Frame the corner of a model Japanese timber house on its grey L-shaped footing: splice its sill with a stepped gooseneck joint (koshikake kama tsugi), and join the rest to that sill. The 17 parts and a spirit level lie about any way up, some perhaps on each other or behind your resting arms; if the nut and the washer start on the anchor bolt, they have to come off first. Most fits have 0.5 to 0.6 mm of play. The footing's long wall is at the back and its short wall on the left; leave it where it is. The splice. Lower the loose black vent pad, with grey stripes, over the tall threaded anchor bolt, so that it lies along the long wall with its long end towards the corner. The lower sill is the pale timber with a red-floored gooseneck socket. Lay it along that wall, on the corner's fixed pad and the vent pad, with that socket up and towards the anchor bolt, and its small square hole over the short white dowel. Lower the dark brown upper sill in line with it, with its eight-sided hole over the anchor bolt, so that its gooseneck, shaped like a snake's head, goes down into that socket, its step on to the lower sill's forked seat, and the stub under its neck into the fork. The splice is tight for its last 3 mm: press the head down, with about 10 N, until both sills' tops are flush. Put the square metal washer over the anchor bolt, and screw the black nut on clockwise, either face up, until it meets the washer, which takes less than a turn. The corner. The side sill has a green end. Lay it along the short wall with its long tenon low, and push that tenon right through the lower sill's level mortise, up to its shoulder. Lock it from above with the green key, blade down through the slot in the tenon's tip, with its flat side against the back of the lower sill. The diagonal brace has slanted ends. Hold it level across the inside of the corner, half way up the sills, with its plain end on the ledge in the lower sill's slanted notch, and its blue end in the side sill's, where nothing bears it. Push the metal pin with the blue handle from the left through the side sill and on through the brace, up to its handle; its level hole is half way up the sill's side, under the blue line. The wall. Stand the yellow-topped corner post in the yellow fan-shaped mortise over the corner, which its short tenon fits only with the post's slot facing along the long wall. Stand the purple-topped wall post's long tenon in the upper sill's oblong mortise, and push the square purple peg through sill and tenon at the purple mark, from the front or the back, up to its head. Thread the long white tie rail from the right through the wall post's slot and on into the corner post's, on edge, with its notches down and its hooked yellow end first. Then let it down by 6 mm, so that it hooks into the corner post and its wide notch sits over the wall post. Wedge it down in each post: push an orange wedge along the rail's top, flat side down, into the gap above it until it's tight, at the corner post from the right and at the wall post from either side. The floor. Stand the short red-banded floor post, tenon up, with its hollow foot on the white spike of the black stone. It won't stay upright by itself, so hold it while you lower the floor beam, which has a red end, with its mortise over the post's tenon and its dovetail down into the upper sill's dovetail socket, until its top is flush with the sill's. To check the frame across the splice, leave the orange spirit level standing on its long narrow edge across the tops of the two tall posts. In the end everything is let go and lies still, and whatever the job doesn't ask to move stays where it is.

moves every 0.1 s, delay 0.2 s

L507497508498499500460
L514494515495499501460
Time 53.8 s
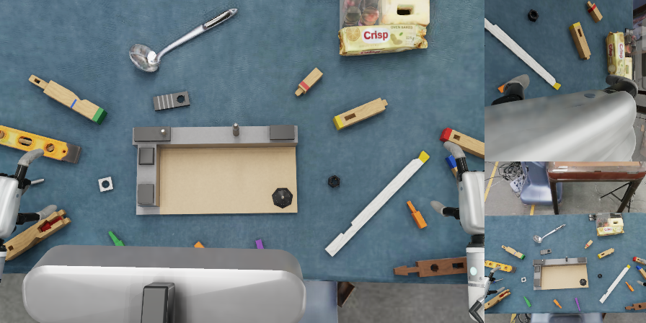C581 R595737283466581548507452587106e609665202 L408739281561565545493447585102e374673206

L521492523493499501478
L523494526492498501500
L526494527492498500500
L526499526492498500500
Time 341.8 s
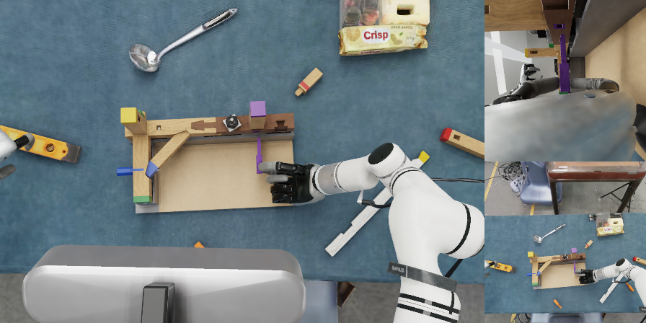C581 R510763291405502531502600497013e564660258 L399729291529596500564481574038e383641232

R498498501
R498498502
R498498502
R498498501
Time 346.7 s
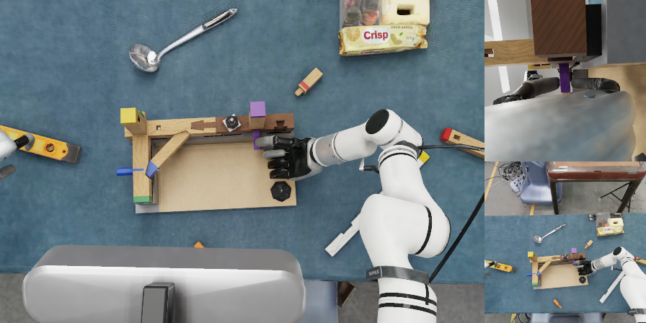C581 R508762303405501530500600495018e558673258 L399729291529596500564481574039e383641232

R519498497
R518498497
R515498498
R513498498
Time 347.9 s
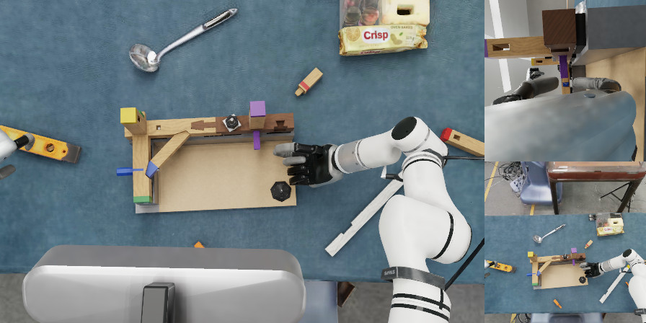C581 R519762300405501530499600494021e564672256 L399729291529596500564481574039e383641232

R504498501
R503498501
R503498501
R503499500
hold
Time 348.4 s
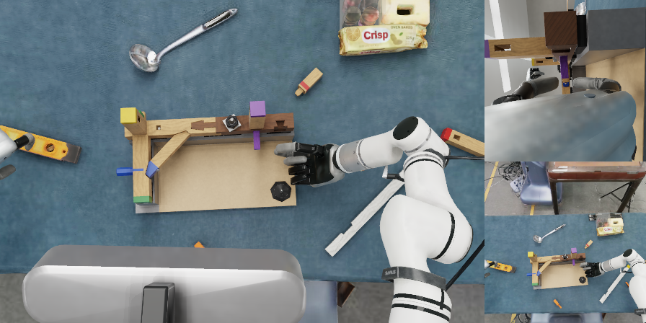C581 R520762300405501530499600495021e565672256 L399729291529596500564481574039e383641232

hold
hold
hold
R501499499498503501520
R503499498496506502520
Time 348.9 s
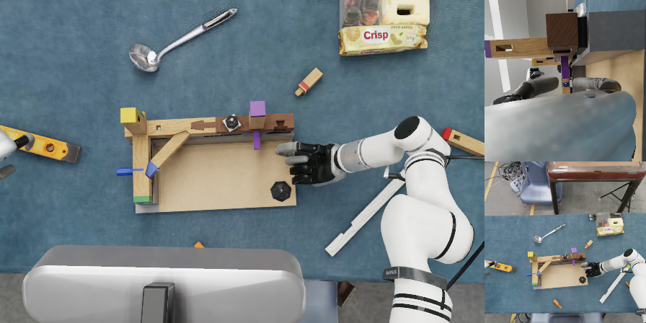C581 R520762300405501530500600495021e565671256 L399729291529596500564481574039e383641232

R505497498493512505512
R506496497491515507505
R506496496490516507500
R506495496490516507500
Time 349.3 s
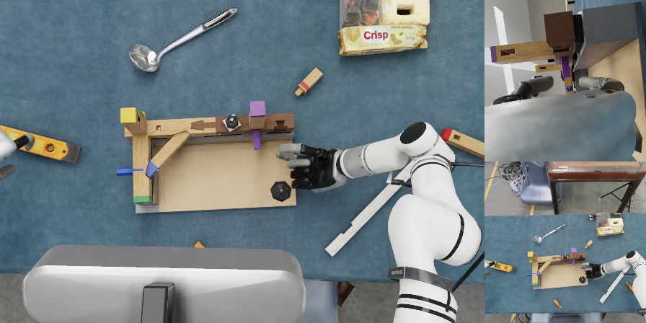C581 R522761299410500543493599486037e568670255 L399729291529596500564481574039e383641232

R506495497490516507500
R507496497490517507500
R506496497490517507500
R507496497490516507500
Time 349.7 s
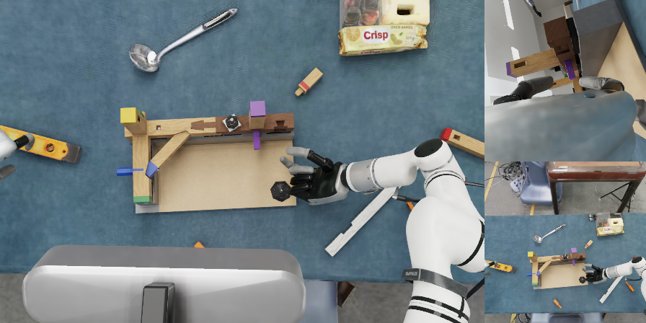C581 R525760297420500560481595475037e573668254 L399729291529596500564481574039e383641232

R507496497490516507500
R508498496490516507500
R509499496489516507500
R510501496489516507500
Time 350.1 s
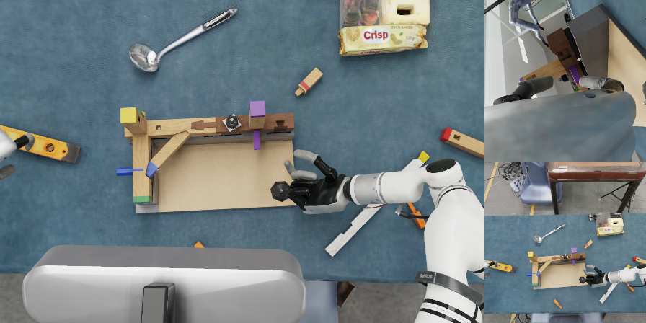C581 R528759295437504578464587467037e578666251 L399729291529596500564481574039e383641232

R510500496490516507500
R509500496489516507500
R510500497489516507500
R510500497490516507500
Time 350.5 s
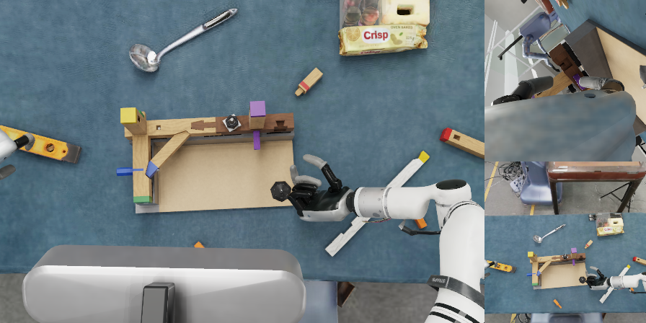C581 R532759293453511588450578463037e582666249 L399729291529596500564481574039e383641232

R510501495490516507500
R510501495489516507500
R510502494489515507500
R510502494489515507500
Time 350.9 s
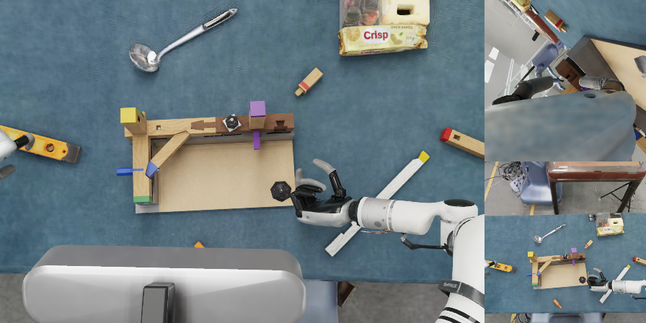C581 R536760291472522593435567465037e586666246 L399729291529596500564481574039e383641232

R509502492489515508500
R509502492489515508500
R510502492489516508500
R510502492490516507500
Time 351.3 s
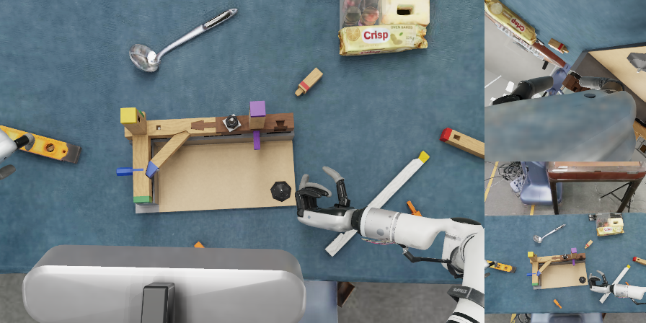C581 R540761287489536593422555470038e590666243 L399729291529596500564481574039e383641232

R510503492489515507500
R510503491489515508500
R510502492489515508500
R509503490489515508500
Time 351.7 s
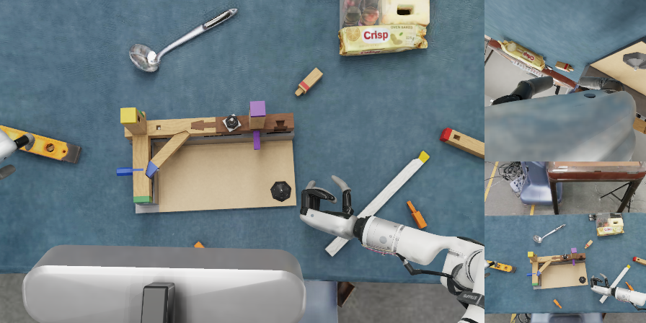C581 R545763283506552585410540482038e594666239 L399729291529596500564481574039e383641232

R508502490490515508500
R507503488489515508500
R506502488489515508500
R506503488489515508500
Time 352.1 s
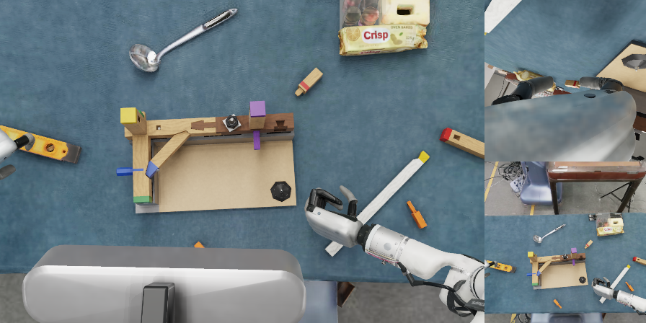C581 R548764279515564575405529494038e596666236 L399729291529596500564481574039e383641232

R506504487489515509500
R506503488489515509500
R506502488490515508500
R506502488490515508500
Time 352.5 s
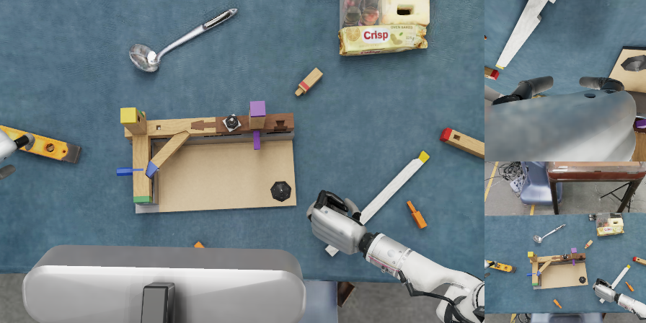C581 R551766272521579557402517512038e599666232 L399729291529596500564481574039e383641232

R505503487489515509500
R505503487489515509500
R503503487490515509500
R502503486490515509500
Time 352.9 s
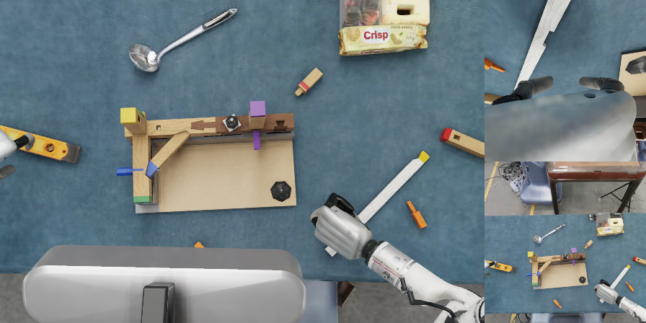C581 R553767267521588542405510529038e601666229 L399729291529596500564481574039e383641232

R500503486490515510500
R500503486490515510500
R500504486490515509500
R499503487491513509500
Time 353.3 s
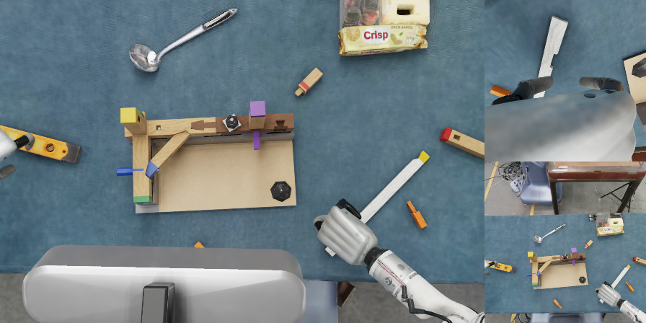C581 R553768261516596524412503547038e603666225 L399729291529596500564481574039e383641232

R498502492494509506500
R499502494496507505500
R498502493495507505500
R498503493495507505500
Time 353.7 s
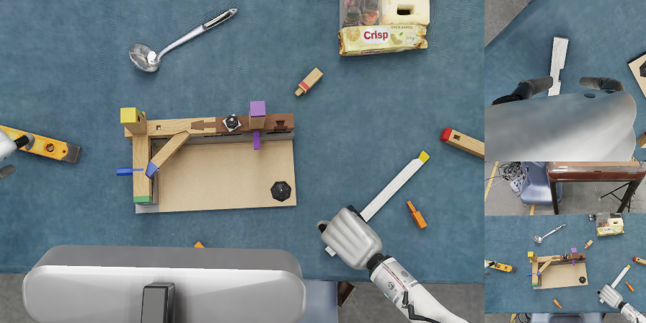C581 R554769257509599511420501560038e604667223 L399729291529596500564481574039e383641232

R497503492495507505500
R498503493495506504500
R496502494496505504500
R497502496497504503500
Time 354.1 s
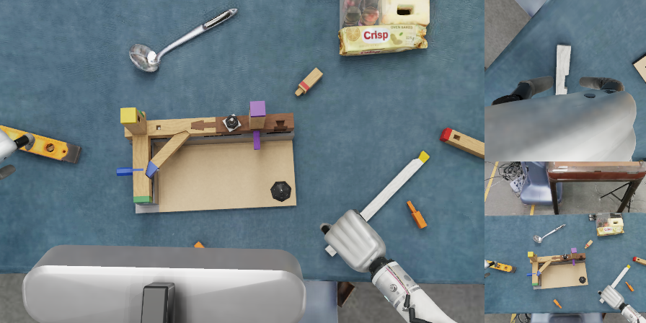C581 R554770254504600503427501568038e605667221 L399729291529596500564481574039e383641232

R497502497498503503500
R497501498499502502500
R497501498
R496501499
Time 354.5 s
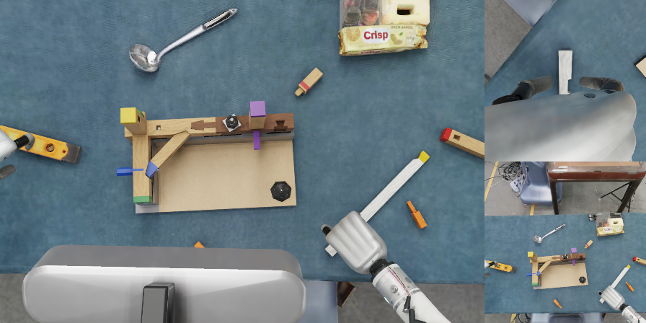C581 R554770253502600500430501571038e605668220 L399729291529596500564481574039e383641232

R496501499
R496501499
R496501499
R497501500
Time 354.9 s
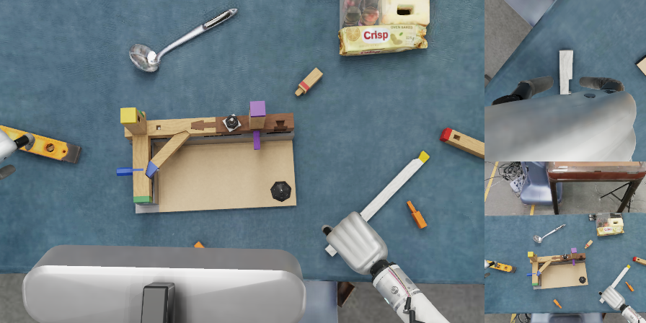C581 R554770253501600500430501571038e605668220 L399729291529596500564481574039e383641232

hold
hold
hold
hold
